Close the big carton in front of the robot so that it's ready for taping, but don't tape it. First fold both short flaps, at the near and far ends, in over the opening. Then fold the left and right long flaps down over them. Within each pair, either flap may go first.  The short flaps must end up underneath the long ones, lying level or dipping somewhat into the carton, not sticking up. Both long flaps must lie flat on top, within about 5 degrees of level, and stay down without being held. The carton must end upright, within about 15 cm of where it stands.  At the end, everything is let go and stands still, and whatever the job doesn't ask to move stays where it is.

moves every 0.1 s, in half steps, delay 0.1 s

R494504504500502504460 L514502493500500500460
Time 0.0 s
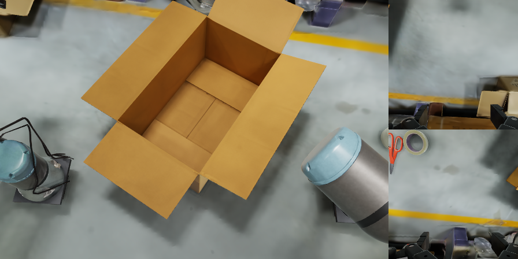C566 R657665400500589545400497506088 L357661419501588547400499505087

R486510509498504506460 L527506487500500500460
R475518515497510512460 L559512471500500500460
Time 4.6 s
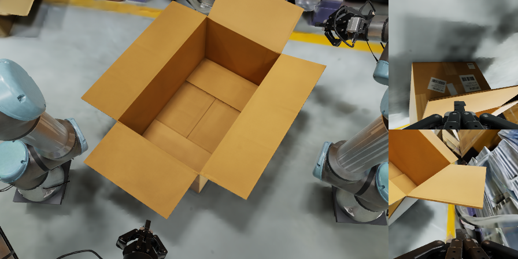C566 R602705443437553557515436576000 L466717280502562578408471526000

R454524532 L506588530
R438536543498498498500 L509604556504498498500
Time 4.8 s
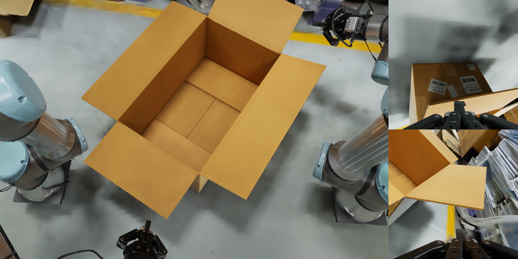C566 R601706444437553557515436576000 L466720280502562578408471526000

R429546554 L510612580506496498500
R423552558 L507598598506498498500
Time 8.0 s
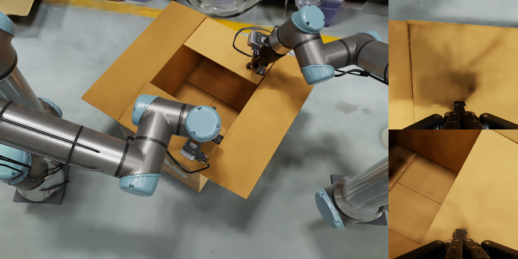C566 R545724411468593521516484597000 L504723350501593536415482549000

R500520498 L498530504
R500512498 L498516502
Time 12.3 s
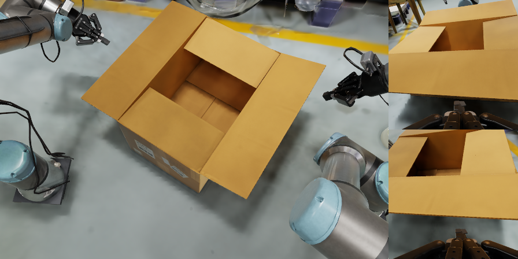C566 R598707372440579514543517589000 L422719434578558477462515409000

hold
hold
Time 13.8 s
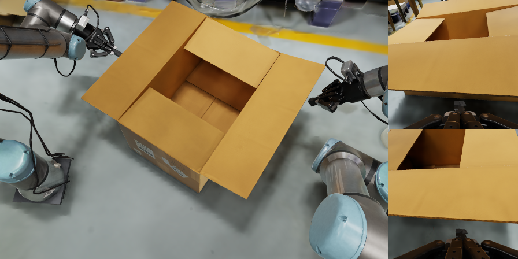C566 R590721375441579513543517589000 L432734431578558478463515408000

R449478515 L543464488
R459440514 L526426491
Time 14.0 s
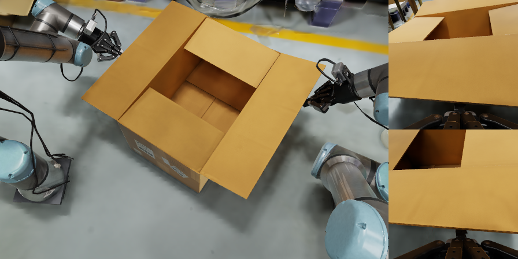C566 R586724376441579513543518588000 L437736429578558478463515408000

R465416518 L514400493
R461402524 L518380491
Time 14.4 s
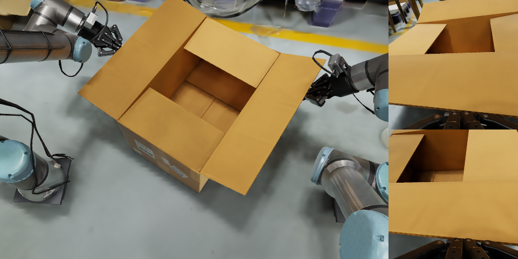C566 R581716378441579513543518588000 L440725429578559479464515408000

R434394543 L543364470502502506500
R421398554 L560364457504502508500
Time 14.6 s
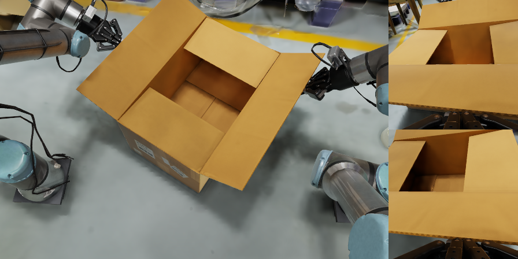C566 R579709379441579513543518588000 L441717428578559478463515408000

R409404563 L573366448504502510500
R395420569 L591380435507502512500
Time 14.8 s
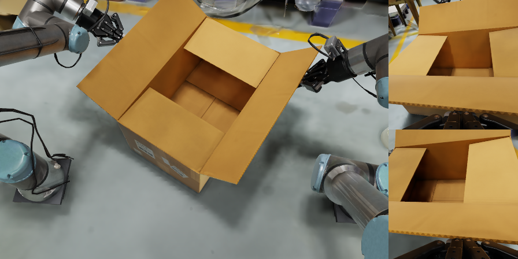C566 R574703382441579513543518588000 L445709425577560479463515408000

R386434576500500502500 L604394427507502514500
R378460580 L618422418509502516500
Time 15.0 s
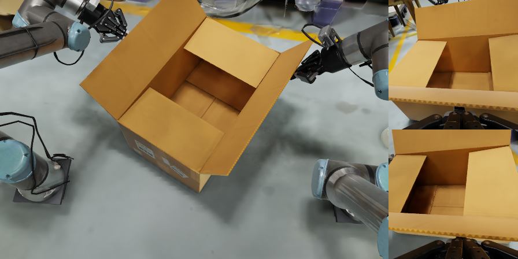C566 R568698386440579513543518588000 L450702422575562479462515409000

R372482585 L628444411509502518500
R372510583 L633480407509502518500
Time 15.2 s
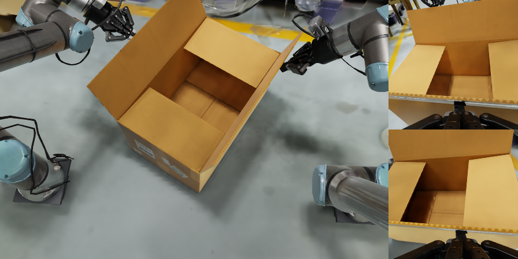C566 R561695391440579513543518588000 L457697417573565480461515409000

R374530582 L635506407509504518500
R378552578500500502500 L632536409509504518500
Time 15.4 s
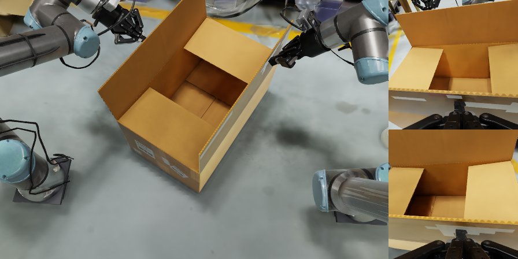C566 R554695396440579513543518588000 L465695412570568480460515410000

R384568576 L628558411509504518500
R395584567 L616582418507502518500
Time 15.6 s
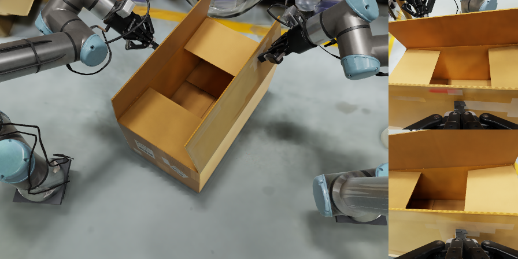C566 R547698401440579513543518588000 L473696407568571481458516410000

R405596561 L606600425507502518500
R422600550 L587606438507502514500
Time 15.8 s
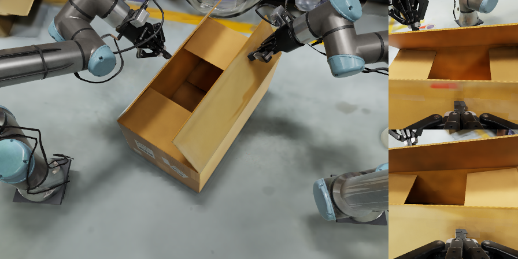C566 R540702405440579513543518588000 L480700402565574482457516411000

R438600539 L571608448505502512500
R455594528 L552602461504502510500
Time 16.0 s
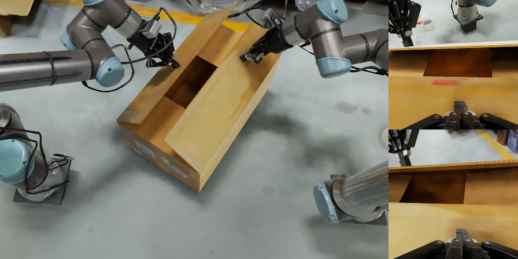C566 R535708408440579513543518588000 L486707398563576483456516411000

R467586520 L537596470502500506500
R479574513 L523582481
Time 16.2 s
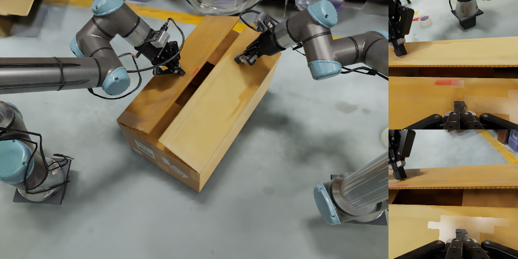C566 R532714411439578513543518588000 L490713395561577483456516412000

R484562509 L515568487
R490542504 L508548492
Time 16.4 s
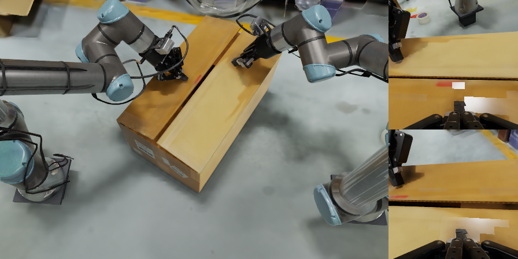C566 R531718411439578513543518588000 L491718394560578483456516412000

R494528502 L504532494
R496516500 L502518496
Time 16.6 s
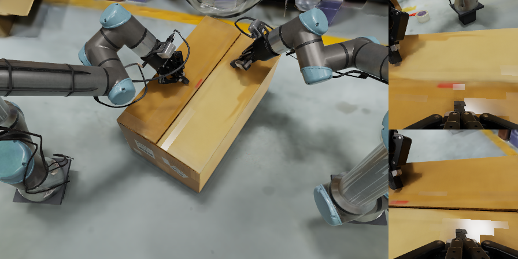C566 R530721412439578513543518588000 L492721394560578484456516412000

R498510500 L500510498
R498506500 L500506498
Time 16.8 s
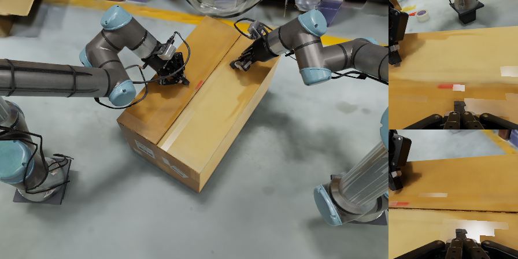C566 R530722412439578513543518588000 L492722394560578484456516412000

L498504498
L498504498
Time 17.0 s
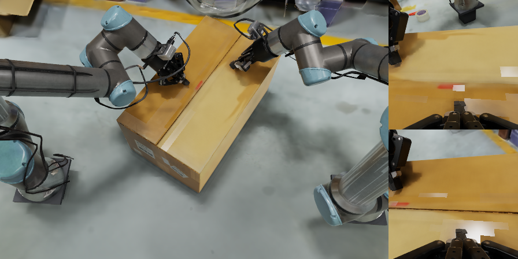C566 R530723412439578513543518588000 L492722393560578484456516412000

hold
hold
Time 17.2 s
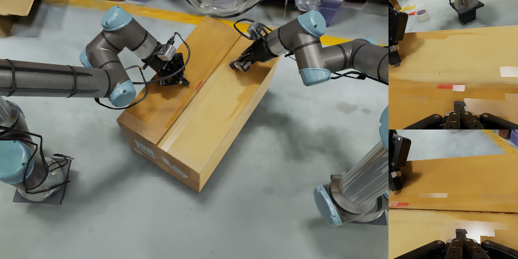C566 R530723412439579513543518588000 L492723393560578484456515412000

hold
hold
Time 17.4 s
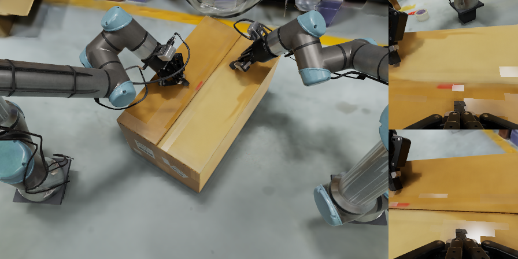C566 R530723412439579513543519588000 L492723393560578484456515412000

hold
R506480496502500502540 L496482504500500500540
R512464493502500502540 L490464506500500500540
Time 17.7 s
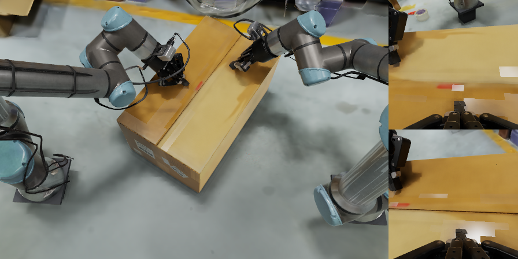C566 R530723412439579513543519588000 L492723393560578484456515412000

R529430483502500502540 L475430519500500500540
R543402472500500502540 L459398530500500500540
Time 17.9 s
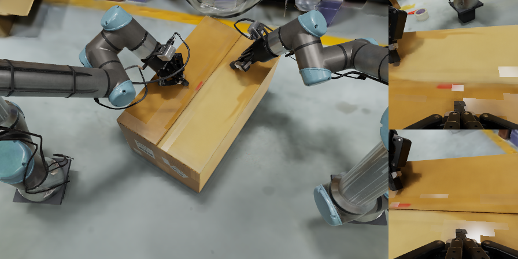C566 R530722412439578513543518588007 L491722393560579483456515412007

R577386448500500500540 L427382552500500500540
R605376431500500500540 L397372571500500500540
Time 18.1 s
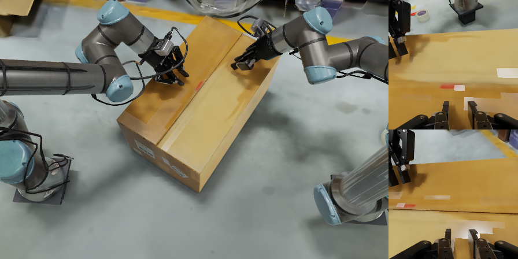C566 R533717410439578513543519588034 L489717395560579483456515412035

R630378413500500500540 L372374587500500500540
R645384401500500500540 L355378595500500500540
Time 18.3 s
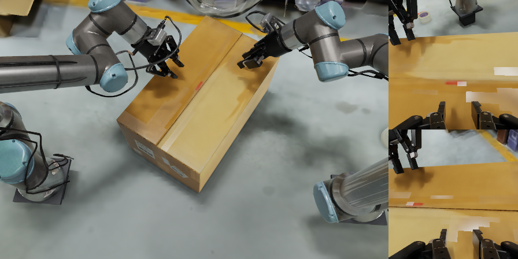C566 R539709407439578513543518588045 L484709399559579483456515412046

R639398403500500500537 L359390593500500498536
R629410407500500502524 L368402587500500498522
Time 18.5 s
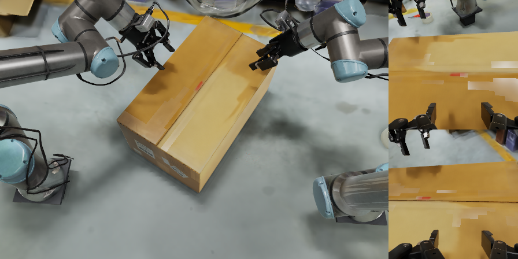C566 R547702401439578513543519588071 L476702405559579483456515412072

R602430425500500502510 L393422569500500498510
R579446440500500502507 L417440554502500498508
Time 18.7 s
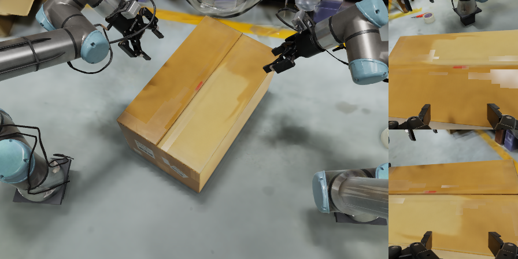C566 R555696396439578513543519588083 L467696410559579483456515412083

R550466461 L446458535
R529478477 L467474520
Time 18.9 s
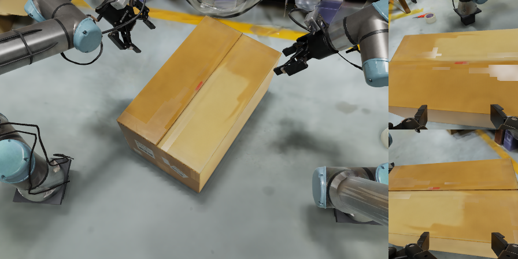C566 R561693392439578513543519588087 L462693413559579483456515412087

R515488487 L483484511
R508492494 L492490506
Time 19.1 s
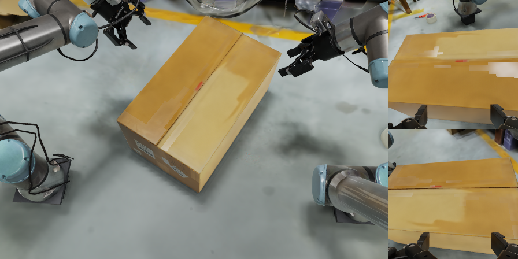C566 R563692390439578513543519588087 L460691415560579484456515412087

R504494498 L496492504
R502496500 L498494502
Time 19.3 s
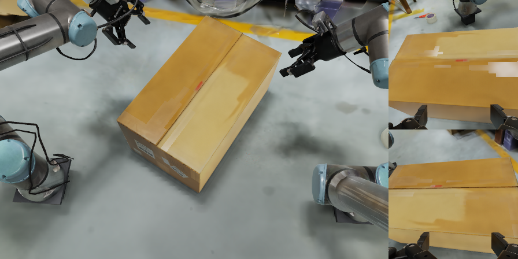C566 R563691389439578513543519588087 L459691415560579484456515412087

L498494502
L500496500
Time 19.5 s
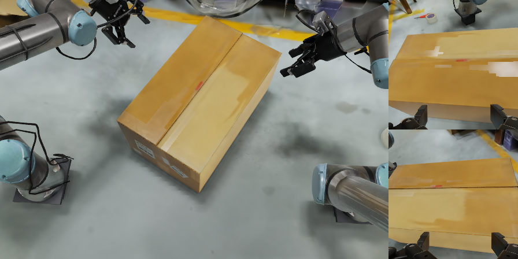C566 R564691389439578513543519588087 L459690415560579484456516412087

hold
hold
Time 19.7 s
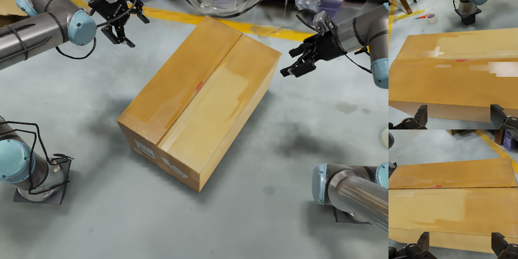C566 R564691389439578513543519588087 L459690416560578484456516412087

hold
hold
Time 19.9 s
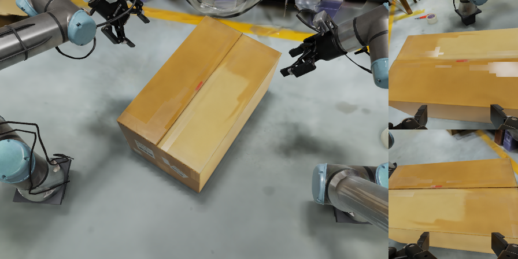C566 R564691389439578513543519588087 L459690416560578484456516412087

hold
hold
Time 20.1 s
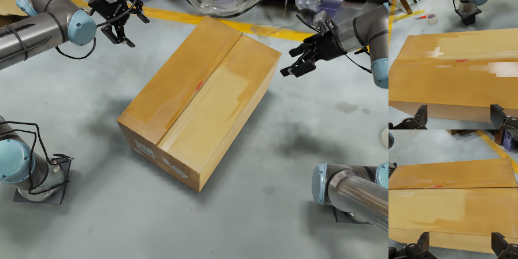C566 R564691390439578513543519588087 L459690416560578484456516412087

hold
hold
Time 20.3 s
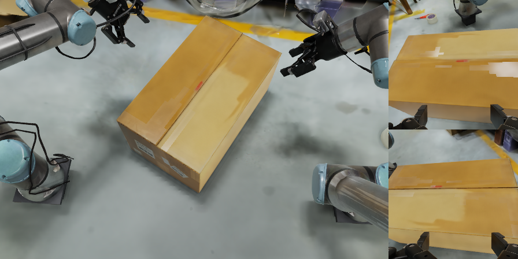C566 R564691390439578513543519588087 L459690416560578484456516412087

hold
hold
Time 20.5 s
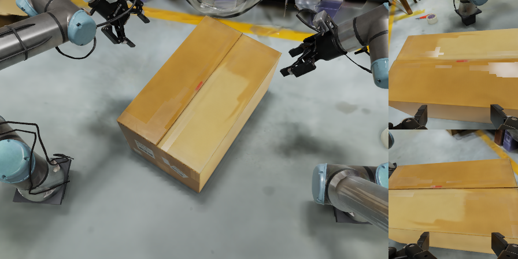C566 R564691390439578513543519588087 L459690415560578484456516412087

hold
hold
